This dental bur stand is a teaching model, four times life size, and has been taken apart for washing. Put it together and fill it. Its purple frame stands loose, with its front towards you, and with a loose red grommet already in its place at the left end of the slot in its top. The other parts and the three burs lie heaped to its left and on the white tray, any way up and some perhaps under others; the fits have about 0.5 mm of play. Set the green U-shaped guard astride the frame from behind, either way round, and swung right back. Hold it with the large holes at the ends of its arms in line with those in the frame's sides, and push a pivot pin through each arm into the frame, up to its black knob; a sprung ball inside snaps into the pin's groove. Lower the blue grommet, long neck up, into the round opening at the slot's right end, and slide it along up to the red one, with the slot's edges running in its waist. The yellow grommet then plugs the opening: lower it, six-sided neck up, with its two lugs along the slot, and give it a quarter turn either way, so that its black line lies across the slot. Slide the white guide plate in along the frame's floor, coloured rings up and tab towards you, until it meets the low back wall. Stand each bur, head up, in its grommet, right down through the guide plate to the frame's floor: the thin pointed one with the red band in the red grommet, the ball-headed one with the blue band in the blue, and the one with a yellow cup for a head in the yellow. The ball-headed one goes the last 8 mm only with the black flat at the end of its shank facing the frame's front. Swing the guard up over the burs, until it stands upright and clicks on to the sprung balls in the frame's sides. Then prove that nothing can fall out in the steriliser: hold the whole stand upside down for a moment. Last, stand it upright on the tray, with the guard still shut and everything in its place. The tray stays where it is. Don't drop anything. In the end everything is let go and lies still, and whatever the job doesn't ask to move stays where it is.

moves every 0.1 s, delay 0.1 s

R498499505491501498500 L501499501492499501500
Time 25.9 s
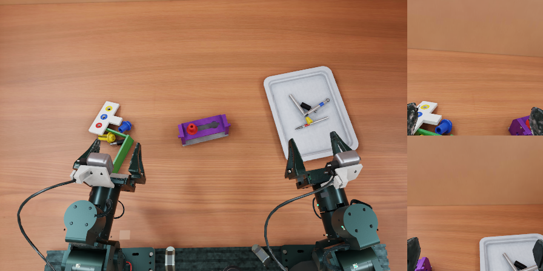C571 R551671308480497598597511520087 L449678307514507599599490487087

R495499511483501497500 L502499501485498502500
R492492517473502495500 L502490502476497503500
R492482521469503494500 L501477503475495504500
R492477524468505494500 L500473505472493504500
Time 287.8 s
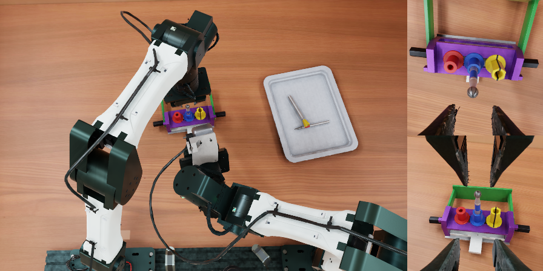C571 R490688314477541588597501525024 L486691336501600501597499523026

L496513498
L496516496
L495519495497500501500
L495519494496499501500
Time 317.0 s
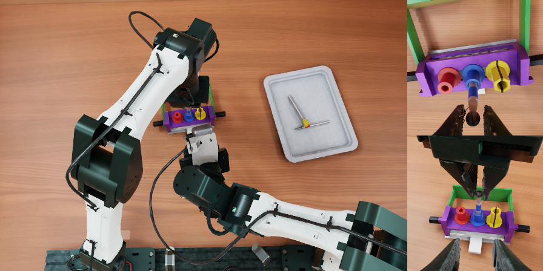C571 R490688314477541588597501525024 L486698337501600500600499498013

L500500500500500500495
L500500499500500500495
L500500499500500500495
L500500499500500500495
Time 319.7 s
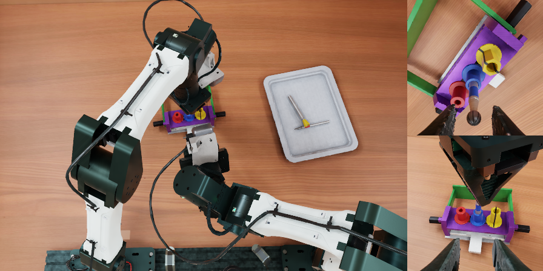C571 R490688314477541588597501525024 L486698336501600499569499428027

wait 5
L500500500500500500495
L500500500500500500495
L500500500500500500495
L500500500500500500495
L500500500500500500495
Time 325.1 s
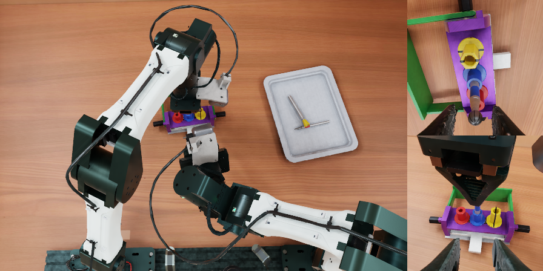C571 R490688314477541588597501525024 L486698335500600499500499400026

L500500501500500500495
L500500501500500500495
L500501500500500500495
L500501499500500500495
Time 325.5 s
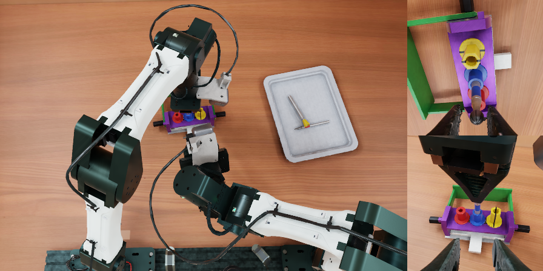C571 R490688314477541588597501525024 L486698336500600499500499400018

L500501499499500500495
L499501499499500500495
L499501499499500500495
L500501499500500500495
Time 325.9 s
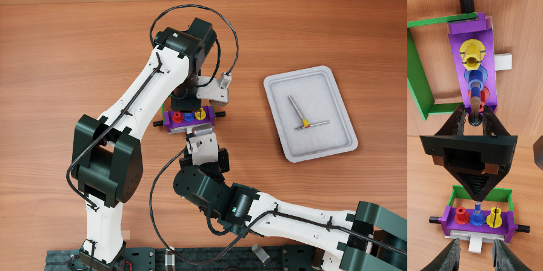C571 R490688314477541588597501525024 L486698336500600499500499400011

L500500499500500500495
L499500499500500500495
L499500499500500500495
L500500499500500500508
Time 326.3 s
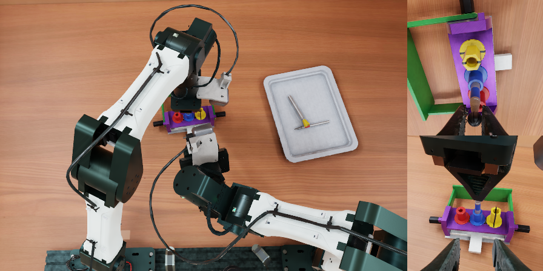C571 R490688314477541588597501525024 L486698336500600499500499400010

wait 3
L499499499
L499498499
L500498499500521501500
L500498499500543501500
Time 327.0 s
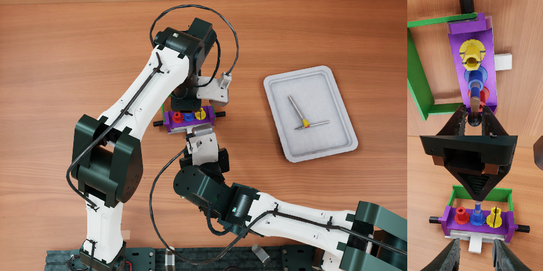C571 R490688314477541588597501525024 L486698336500600499497499400010

L499498499500561501500
L499498500500570501500
L499499500500553501500
L499500500500533501500
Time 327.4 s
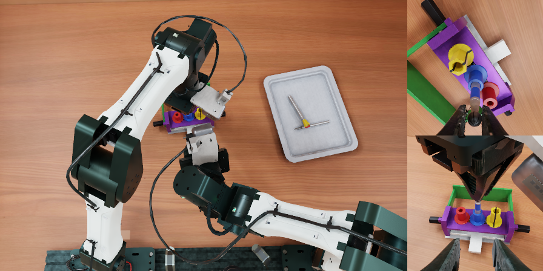C571 R490688314477541588597501525024 L486698335500600499449499414010

L499501500500517501500
L499500501500508501500
L499500501500504501500
hold
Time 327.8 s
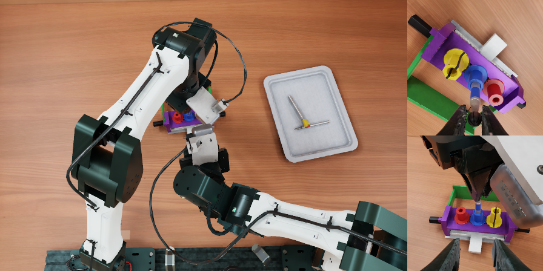C571 R490688314477541588597501525024 L486698335500600498433499426010

hold
hold
L499500501500500501517
L499500501500500501517
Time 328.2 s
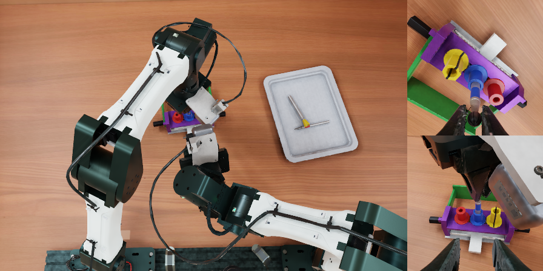C571 R490688314477541588597501525024 L486698335500600498432499427014

L499500501501500500510
hold
hold
hold
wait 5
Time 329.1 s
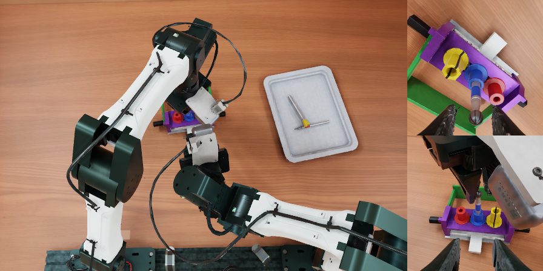C571 R490688314477541588597501525024 L486698335500600499431499427027

hold
hold
hold
hold
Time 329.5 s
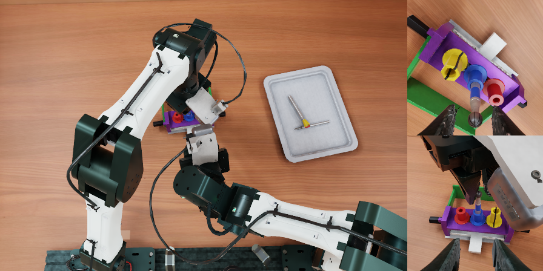C571 R490688314477541588597501525024 L486699335499600498431498427027

L500498500
L500498500
L499497500
L497497501499500500500
L497497501499477500500
L498497501500453500500
L499497502500434500500
L499497501500423500500
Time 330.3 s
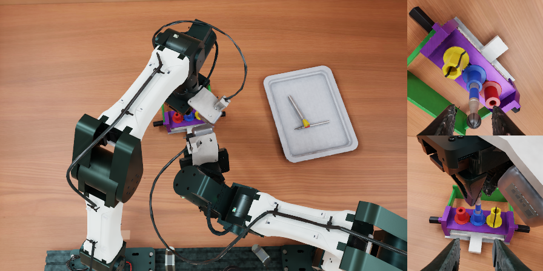C571 R490688314477541588597501525024 L486699335499600498448498414027

L499497502500442500500
L498497502500462500500
L498497501500480500500
L498497502500488500500
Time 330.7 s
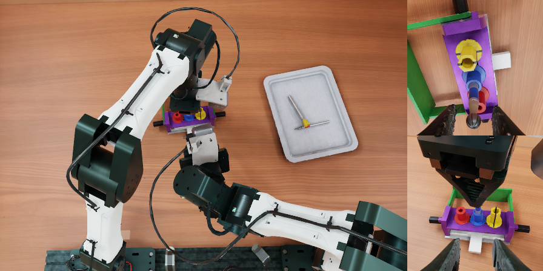C571 R490688314477541588597501525024 L486699335500600498496498400027

L498497501500492500500
L498497501500495500500
L499497502500497500500
L499497502
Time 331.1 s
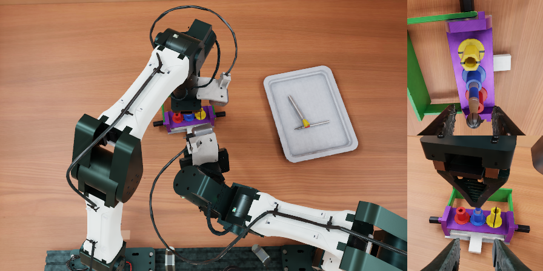C571 R490688314477541588597501525024 L486699335500600498504498400027

L500498503
L501498503
L501499502
hold
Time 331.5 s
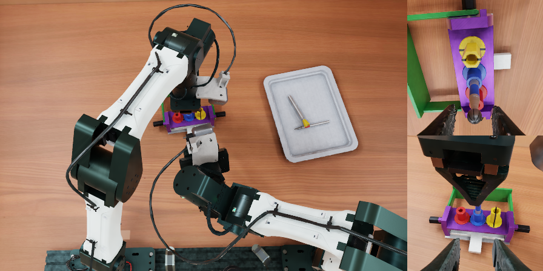C571 R490688314477541588597501525024 L486698336500600498505498400027

hold
hold
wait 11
L500502500500500500495
L500502500500500500495
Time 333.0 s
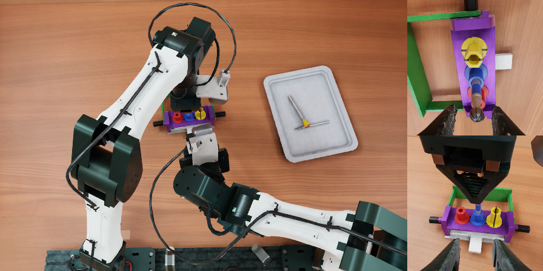C571 R490688314477541588597501525024 L486698336500600499505499400026

L500502500500500500495
L499502499499500500495
L499502499499500500495
L499502499499500500495
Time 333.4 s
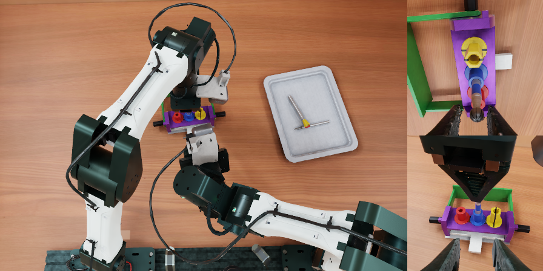C571 R490688314477541588597501525024 L486698336500600499505499400018

L500501499500500500495
L500501499500500500495
L500502498499500500495
L500502498499500500495
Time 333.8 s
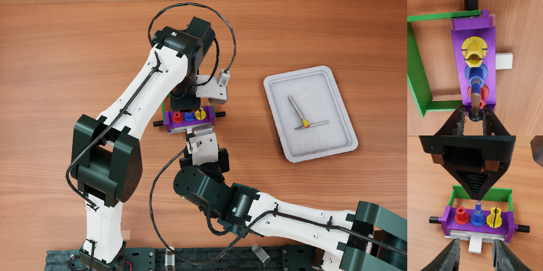C571 R490688314477541588597501525024 L486698336500600499505499400011

L500501498499500500495
L500502498499500500495
L500501499499500500495
L500501499499500500508
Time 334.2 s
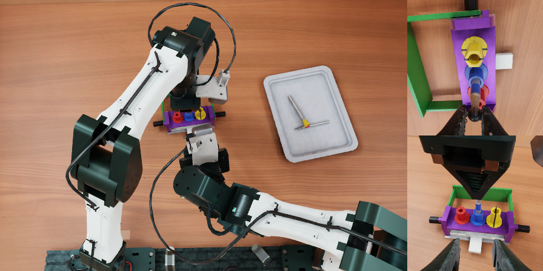C571 R490688314477541588597501525024 L486698336500600499505499400010

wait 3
L500500500
L500498500
L500498500500523500500
L501498500500546500500
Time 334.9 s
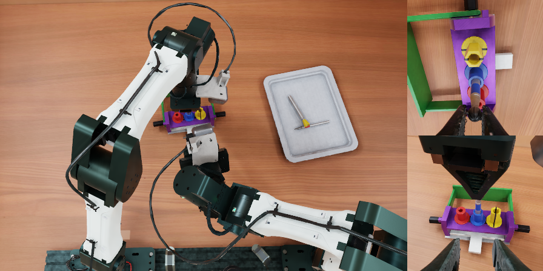C571 R490688314477541588597501525024 L486698336500600499503499400010

L501498500501565500500
L500498501501575500500
L500500500501557500500
L500502500500536500500
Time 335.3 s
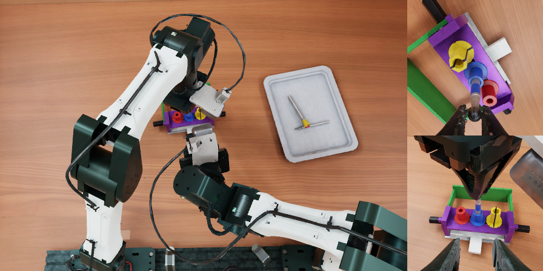C571 R490688314477541588597501525024 L485697335500600498443499418010

L500501500500518501500
L500501500500509501500
L500501500500504501500
hold
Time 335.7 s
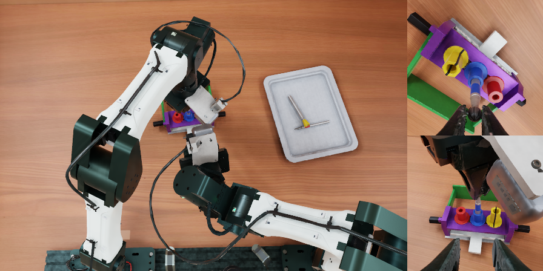C571 R490688314477541588597501525024 L485697335500600498432499426010

hold
hold
L500501500500501500517
L500501500500500501517
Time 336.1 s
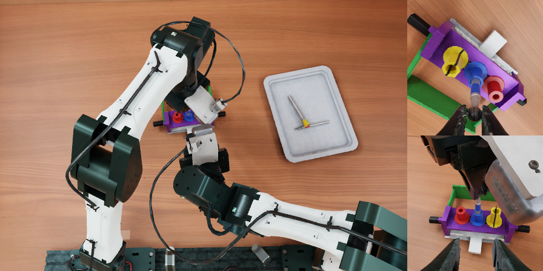C571 R490688314477541588597501525024 L485698335500600498431499427014

L500500500501500500510
hold
L500498500
L499498499
L499498499
L499498499
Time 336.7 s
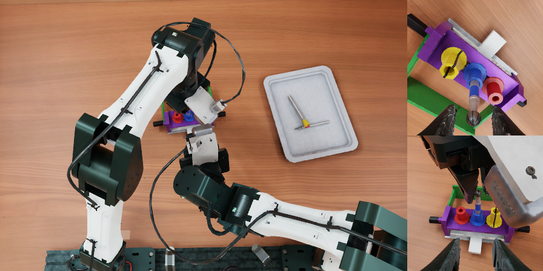C571 R490688314477541588597501525024 L485699335499600497431498428027

L500497500
L500496501
L501495501
L501496501
L501496501
L500496501
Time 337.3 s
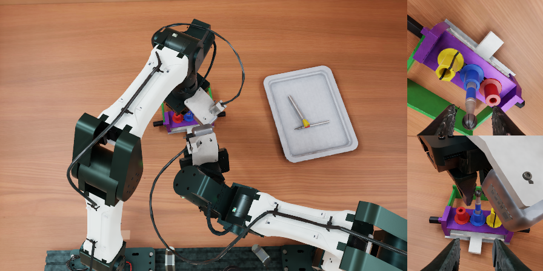C571 R490688314477541588597501525024 L485699335499600497431497428027

L500497501
hold
hold
hold
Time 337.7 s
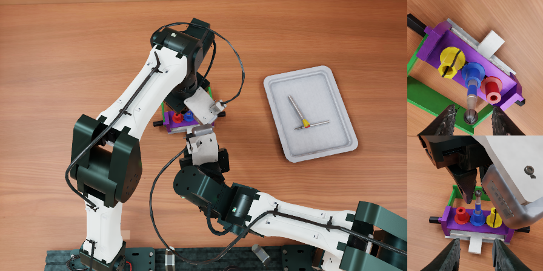C571 R490688314477541588597501525024 L485698335500600498431498428027

L502500500
L503500499
L503500500499477500500
L502500500499453500500
L502500500499434500500
L502500500499424500500
L502500500499443500500
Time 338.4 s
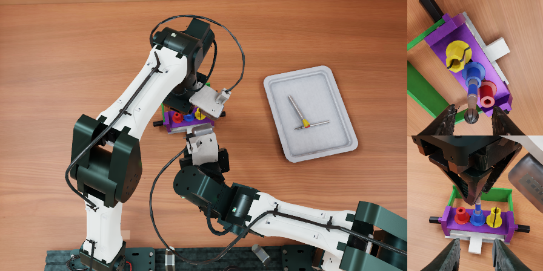C571 R490688314477541588597501525024 L485698335500600498466498406027

L502500500499464500500
L502500500499482500500
L502500500499491500500
L502500501500495500500
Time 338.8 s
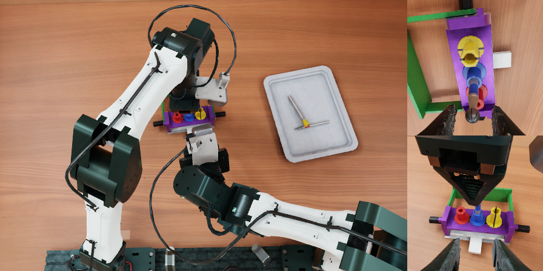C571 R490688314477541588597501525024 L485698335500600498502498400027

hold
hold
hold
hold
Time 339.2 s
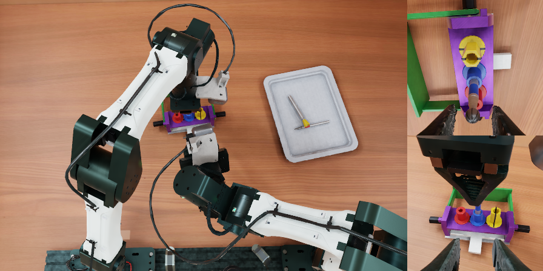C571 R490688314477541588597501525024 L485698335500600498506498400027

L501500501
L501501501
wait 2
L500501500499501500495
L500501500499501500495
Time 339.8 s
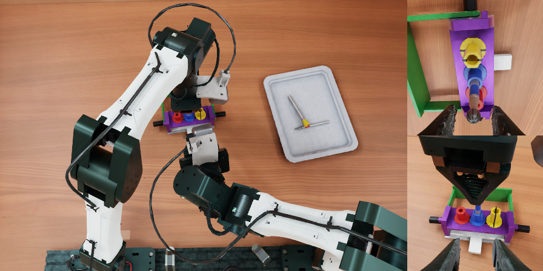C571 R490688314477541588597501525024 L486698336500600499506499400026

L500502501499501500495
L500503500499500500495
L499504499499500501495
L499504499499500501495
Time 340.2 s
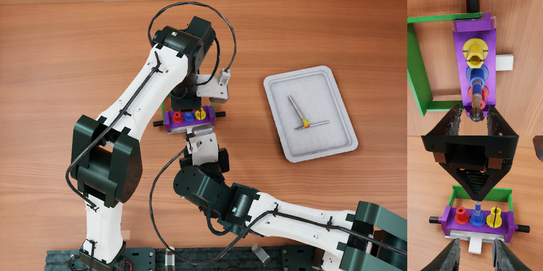C571 R490688314477541588597501525024 L486697336501600499506499400018

L499503499499500501495
L499503499499500500495
L499501499500500500495
L500501499500501500495
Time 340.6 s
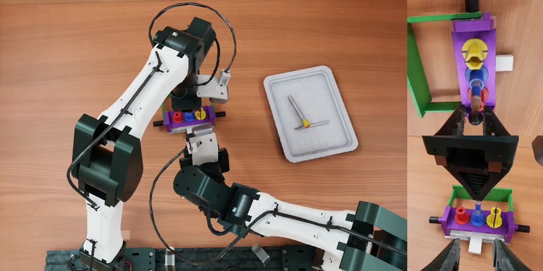C571 R490688314477541588597501525024 L486698336500600499506499400011

L499501499499500500495
L499501498499500500495
L500501499500500500495
L500501500500500500508
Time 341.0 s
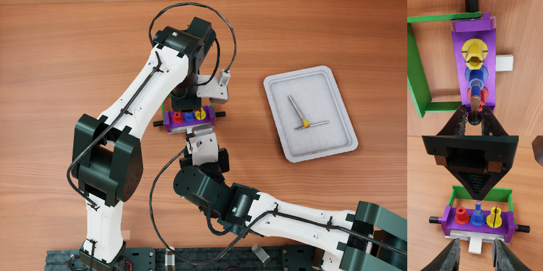C571 R490688314477541588597501525024 L486698336500600499506499400010

L499501499
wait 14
L500499498
L500497499
L500497499500524500500
L500498500500547500500
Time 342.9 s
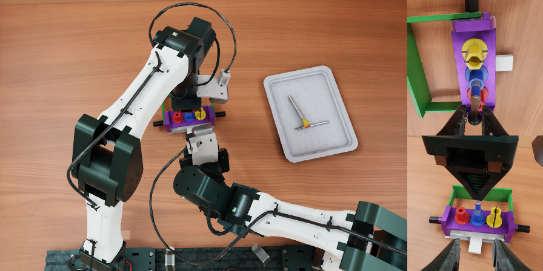C571 R490688314477541588597501525024 L486698336500600499504499400010

L500498500500565500500
L500497500500575500500
L500499500500556500500
L500501501500535500500
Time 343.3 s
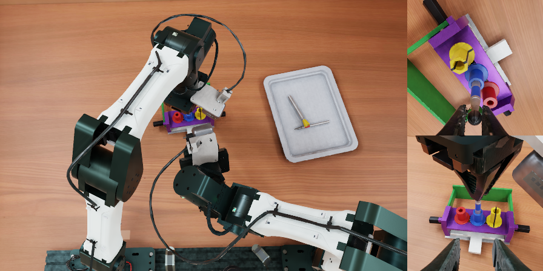C571 R490688314477541588597501525024 L486698335500600498450499413010

L500501501500518500500
L500500501500509500500
L500500501500505500500
hold
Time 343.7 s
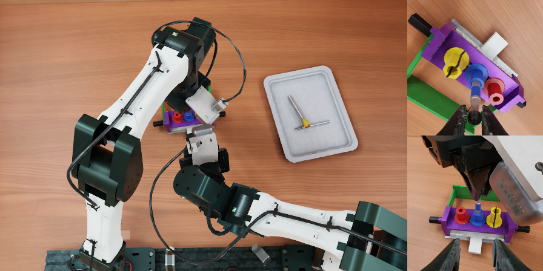C571 R490688314477541588597501525024 L486698335500600498433499426010

hold
hold
L500501500500500500517
L500500501500499500517
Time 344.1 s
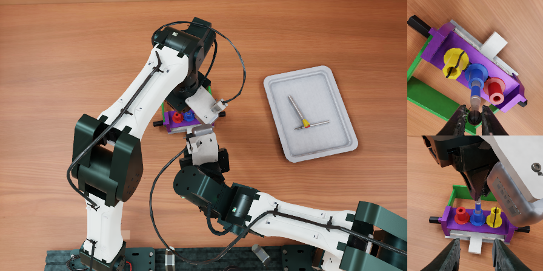C571 R490688314477541588597501525024 L486698335500600498431499428014

L500500500500499500510
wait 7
L499500501
L497500502
L498499501500478500500
L499499500499456501500
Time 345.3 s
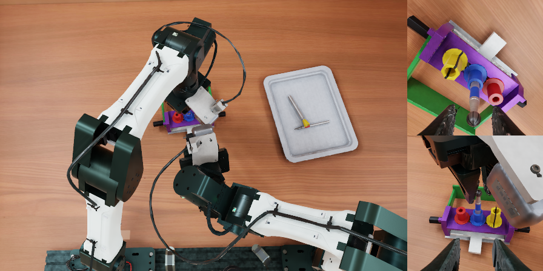C571 R490688314477541588597501525024 L486698335500600498432498426027

L499500501499438501500
L499499502500428501500
L499499503500424501500
L499498503501422501500
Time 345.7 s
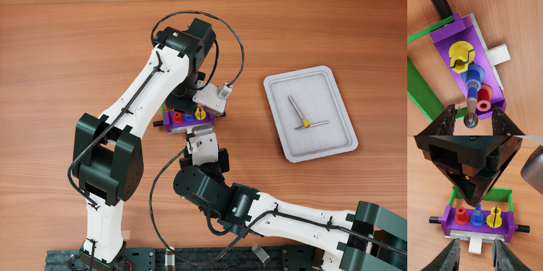C571 R490688314477541588597501525024 L486698335500600497481497402027

L499498503501421501500
L499498502500420501500
L499498502500442501500
L499498502501464500500
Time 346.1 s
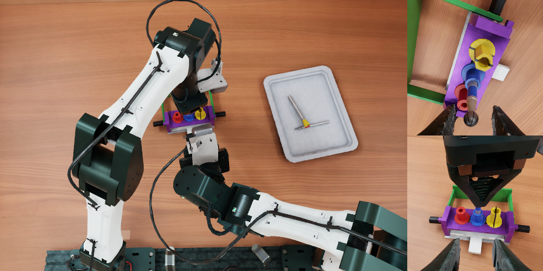C571 R490688314477541588597501525024 L486698336500600497559497419027

L499498503501482500500
L498498502500491500500
L498498501500495500500
L499498502
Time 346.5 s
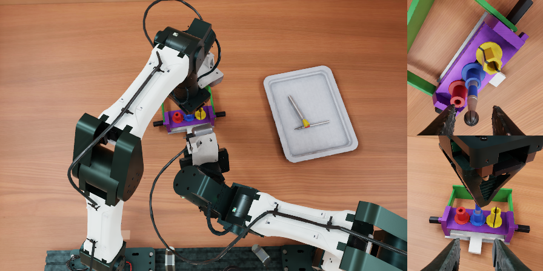C571 R490688314477541588597501525024 L486698336500600497569498428027

L499498503
L499498502
L499498502
L500498502
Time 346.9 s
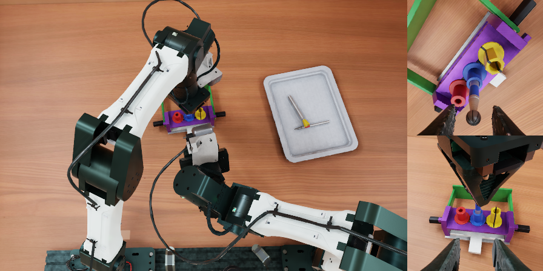C571 R490688314477541588597501525024 L485698336500600497571498430027

L501498502
L501498501
L501498502
L501499501
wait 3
L500500500500501500495
L500500500500501500495
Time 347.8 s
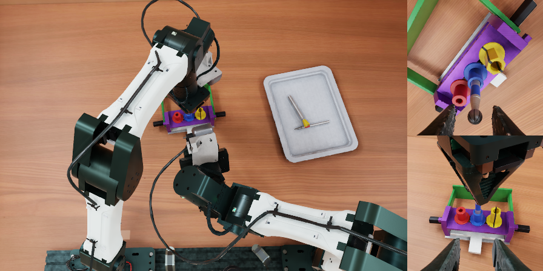C571 R490688314477541588597501525024 L485698336500600497571498430026

L500500500500501500495
L500500500500501500495
L500500500500501500495
L500500500500500500495
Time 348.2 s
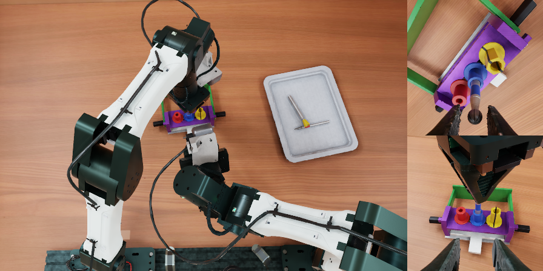C571 R490688314477541588597501525024 L485698336500600497571498430018

L500500500500500500495
L500499500500500500495
L500499500500500500495
L500500501501500500495
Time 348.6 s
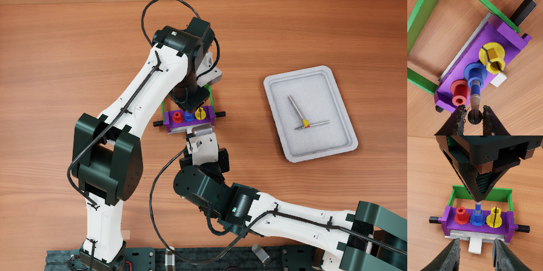C571 R490688314477541588597501525024 L485698336500600497571498429011

L500500500500500500495
L500500499500500500495
L500500499500500500495
L500500500500500500508
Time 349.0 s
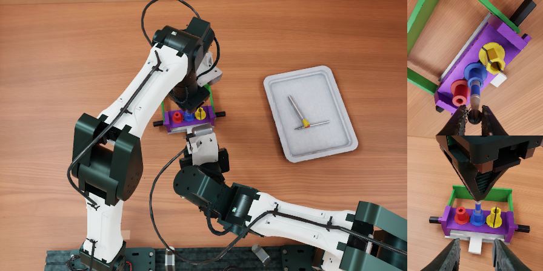C571 R490688314477541588597501525024 L485698336500600498571498429010

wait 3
L500498500
L500497500
L500497500501522500500
L500497501501544499500
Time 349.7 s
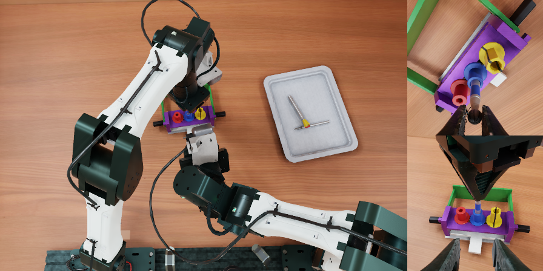C571 R490688314477541588597501525024 L485698336500600497569498428010

L500498501501562499500
L501498501501571499500
L501498501501576499500
L501498500501578499500
